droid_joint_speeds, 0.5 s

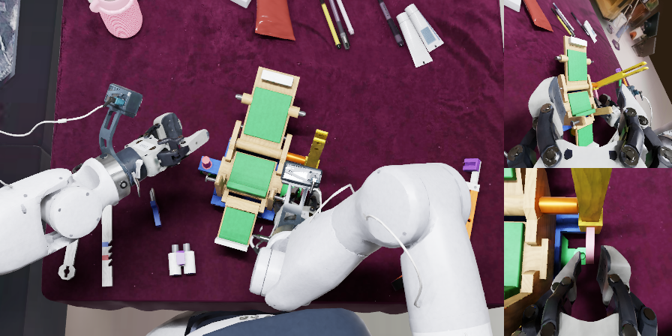R joints 4 -100 -61 -106 125 22 -72, 384 -72 58, 73 -18 -67, -23 -97 0, 20. L joints 3 -25 34 -114 -27 -9 12, 445 128 252, 60 -73 -33, -41 -63 66, 70. Camera 118 21 1326, 24 0 -97, 2 -100 0

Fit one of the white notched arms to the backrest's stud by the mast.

[0.02, -0.01, 0.04, -0.12, 0.07, -0.04, -0.11, 0.83, 0.09, 0.63, 0.17, -0.44, -0.11, 0.07, 0.18, 0.66]
